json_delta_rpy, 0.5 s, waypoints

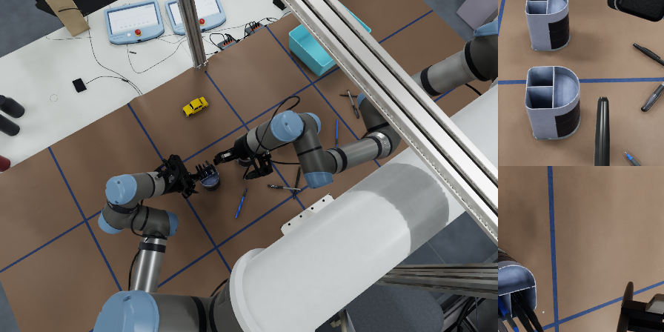R 391 215 366, 32 55 -77, 3 81 59, 36. L 414 317 287, -3 -60 -80, -100 6 -2, 11. Camera 61 329 1361, 25 -17 -95, -56 -83 0

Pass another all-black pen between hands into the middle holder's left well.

{"right": {"position": {"x": -15.4, "y": -16.6, "z": 29.9}, "rotation": {"roll": 8.5, "pitch": -2.1, "yaw": -0.6}}, "left": {"position": {"x": -19.7, "y": -41.9, "z": 38.4}, "rotation": {"roll": -7.9, "pitch": 1.6, "yaw": 2.9}, "grip": 0.00}}
